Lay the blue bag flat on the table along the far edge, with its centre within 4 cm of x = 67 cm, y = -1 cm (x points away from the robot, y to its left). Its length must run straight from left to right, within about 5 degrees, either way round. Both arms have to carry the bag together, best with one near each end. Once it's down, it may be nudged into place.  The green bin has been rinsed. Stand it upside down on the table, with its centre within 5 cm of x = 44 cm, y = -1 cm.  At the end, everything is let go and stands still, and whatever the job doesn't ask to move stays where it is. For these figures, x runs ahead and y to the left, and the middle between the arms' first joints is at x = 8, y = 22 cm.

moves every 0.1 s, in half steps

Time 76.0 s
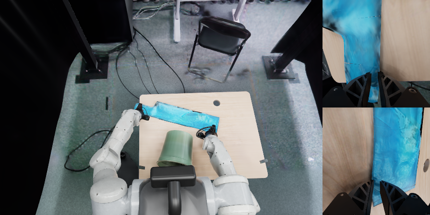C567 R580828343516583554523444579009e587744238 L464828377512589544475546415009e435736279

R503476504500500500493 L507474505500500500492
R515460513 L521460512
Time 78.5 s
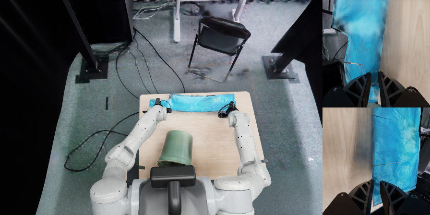C567 R614814377514582556490445583009e599734267 L494814379501588548500548412009e453737284

R527546546500494500492 L529560501498492500492
R512542530 L512552500498494502492
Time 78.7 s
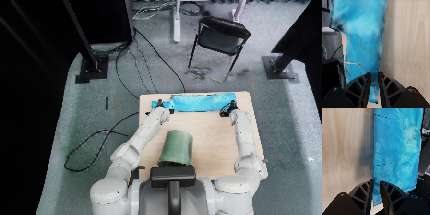C567 R617819381513582556488445583009e596733273 L496820379499588548502548412009e459737285

R506536519 L508544498
R496528513500498502493 L502532500
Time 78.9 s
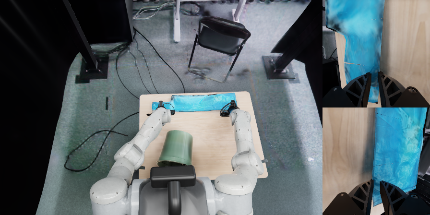C567 R618822382513582556488445583009e594733278 L497824379498588547503547412009e463736285

R495522507 L500524500
R495512505 L500516502
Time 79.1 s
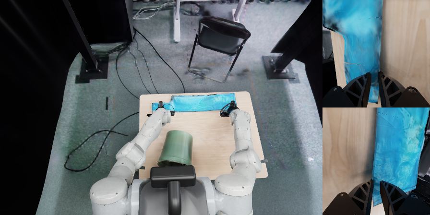C567 R618824383512582557488445582009e592733280 L497826379498588547503547412009e464735286

R494510501 L500510500
R492506502500498500517 L500504500500498500516
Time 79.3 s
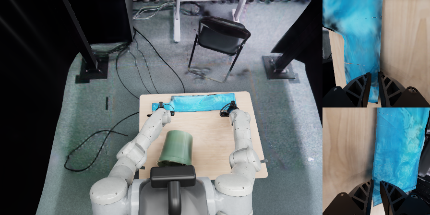C567 R618824383512581557489444582009e592732280 L497827379498588547503547412009e465735286

R494504499500498500517 L500500500500498498516
R494502501500498500512 L502500502500500498512
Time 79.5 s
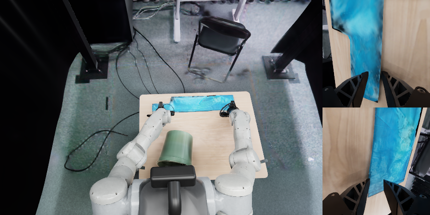C567 R618825383512581557488444582023e592732280 L497827379498588547504547412023e465735286

R494502499
R496504499
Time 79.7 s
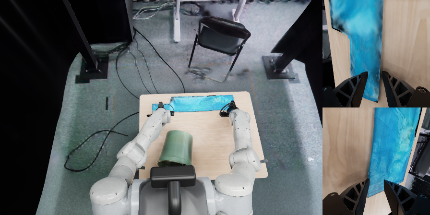C567 R618825383512581557488444582024e591732280 L497827379498588547503547412024e465735286

R496504499
R496504499
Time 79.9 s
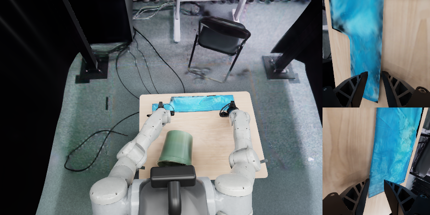C567 R618825383512582557488445582024e591733280 L497827379499588547503547412024e465735286

R495494497 L500492498
R497486494 L499484496
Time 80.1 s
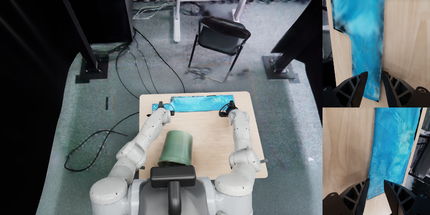C567 R617824383511582557487445582024e592733280 L497826379499588547504547412024e465735286

R504468487 L500468492
R507454482 L502452487
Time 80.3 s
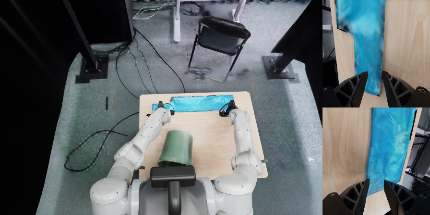C567 R616820382511582557488444582024e594733276 L497822378498589546504546412024e461737285

R509470486 L503468493
R510494490 L502490498
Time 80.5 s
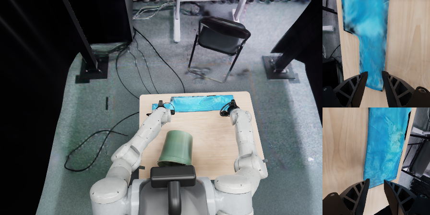C567 R616817381511581557487444582024e597733273 L497819378499588547504547412024e459737284

R507504495 L499502496
R506500499
